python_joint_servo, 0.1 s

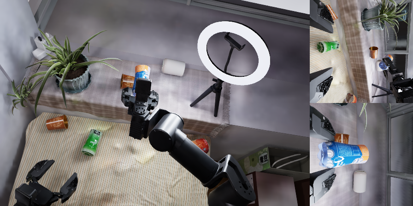R joints -65 -17 67 -85 -91 25 -66, 654 14 321, 83 4 -56, 5 -100 0, 66. L joints 54 23 18 -149 24 22 -11, 330 228 267, 87 -32 -38, -35 -94 0, 82. Camera 167 24 1144, 47 -8 -88, 11 -98 15
right.servo_j([-1.140, -0.304, 1.169, -1.480, -1.592, 0.430, -1.146])
right.gripper.move(0.066)
left.servo_j([0.947, 0.408, 0.318, -2.607, 0.414, 0.390, -0.189])
left.gripper.move(0.082)

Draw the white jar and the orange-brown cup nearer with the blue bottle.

right.servo_j([-1.189, -0.259, 1.098, -1.266, -1.479, 0.476, -0.976])
right.gripper.move(0.060)
